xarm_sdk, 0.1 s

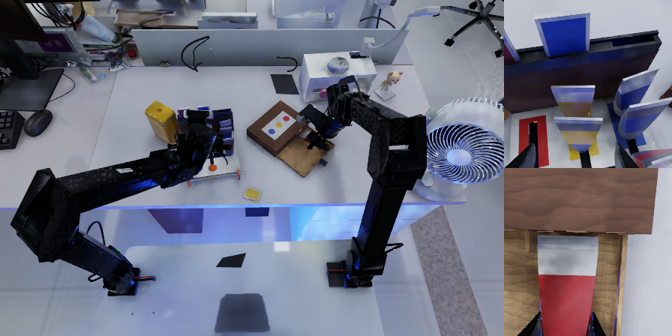R 419 -254 20, 20 19 -96, 70 -71 0, 29. L 370 98 123, 81 -6 -59, -7 -100 1, 50. Camera -121 -16 832, 48 -2 -88, -3 -100 1
right.set_servo_cartesian([419.0, -254.4, 20.2, 179.8, -16.1, 44.6])
right.set_gripper_position(283)
left.set_servo_cartesian([369.7, 98.0, 122.9, 179.4, -54.2, -3.3])
left.set_gripper_position(484)

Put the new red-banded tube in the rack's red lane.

right.set_servo_cartesian([418.3, -255.3, 25.8, 179.9, -16.3, 44.6])
right.set_gripper_position(225)
left.set_servo_cartesian([369.7, 98.0, 122.7, 179.4, -54.1, -3.3])
left.set_gripper_position(485)
